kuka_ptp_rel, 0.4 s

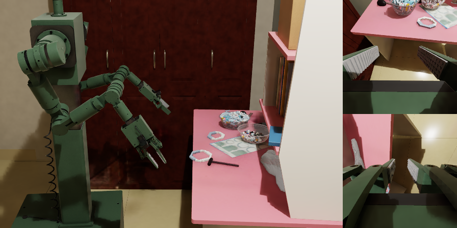R joints 105 -115 91 113 -23 -94 -102, 483 -408 107, 53 1 -85, -85 -2 -53, 30. L joints -75 -113 129 -109 51 69 -27, 568 240 103, 71 4 -70, 1 -100 -4, 85. Torso joints 221. Base. Head 0 43. Camera 414 -1915 869, 7 94 -34, 100 -8 0

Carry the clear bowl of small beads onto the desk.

R: GRIP(29.5)
SET_base({forward 19.6, left 6.0, turn_left 1.46})
